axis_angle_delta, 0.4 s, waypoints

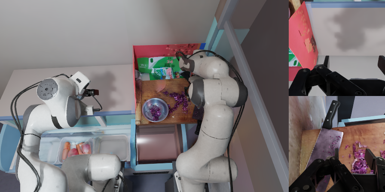R 468 -318 99, -67 5 -74, 10 100 -1, 52. L 345 314 405, 48 0 -88, -3 100 -2, 87. Camera -102 -1 1136, 51 2 -86, 0 -100 -2

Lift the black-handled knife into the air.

right position: -11.9 -4.2 -5.1; rotation: -0.21 0.88 -0.43 3.6; gripper: 5.2
left gripper: 8.7
